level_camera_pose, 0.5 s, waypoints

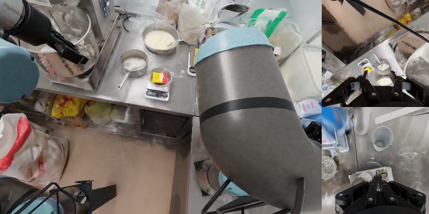R 613 551 124, 0 100 0, -24 0 -97, 8. L -219 369 342, 31 90 31, -71 0 70, 68. Camera 740, 9 90 42, 100 -10 0
R653638281500600500476500403008 L445592336531590531429500570068

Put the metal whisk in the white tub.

R661638274500600500476500403000
